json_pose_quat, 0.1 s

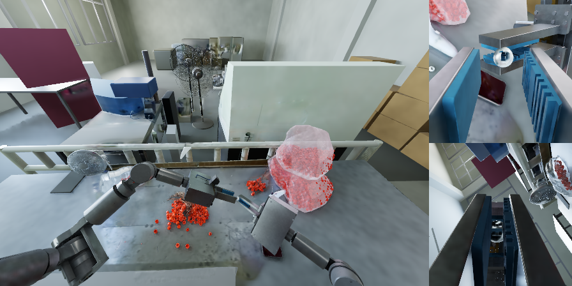R 353 -100 240, 68 73 -5, -46 37 -81, 7. L 356 -61 255, -7 -92 -38, -89 -11 44, 24. Base. Camera 55 -1 727, 80 0 -61, 1 -100 0
{"right": {"position": [0.353, -0.100, 0.240], "rotation": [0.688, -0.558, 0.462, -0.044], "gripper": 0.007}, "left": {"position": [0.356, -0.061, 0.255], "rotation": [0.491, 0.697, -0.451, 0.266], "gripper": 0.024}, "base": [0.000, 0.000, 0.000]}

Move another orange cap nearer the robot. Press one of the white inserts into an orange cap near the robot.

{"right": {"gripper": 0.002}, "left": {"position": [0.356, -0.064, 0.255], "rotation": [0.491, 0.696, -0.451, 0.266], "gripper": 0.022}, "base": [0.000, 0.000, 0.001]}
